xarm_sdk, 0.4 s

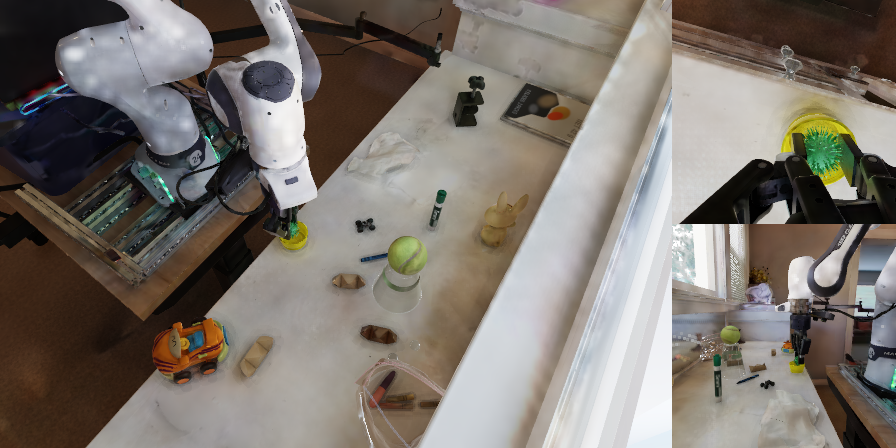R 314 -14 49, -1 -1 -100, -26 97 -1, 31. Camera 665 -355 745, -33 47 -82, 82 57 0
arm.set_servo_cartesian([314.3, -14.3, 48.6, -179.3, -0.7, -165.1])
arm.set_gripper_position(295)

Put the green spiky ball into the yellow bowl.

arm.set_servo_cartesian([322.7, -10.8, 49.1, -179.7, 0.0, -165.0])
arm.set_gripper_position(0)
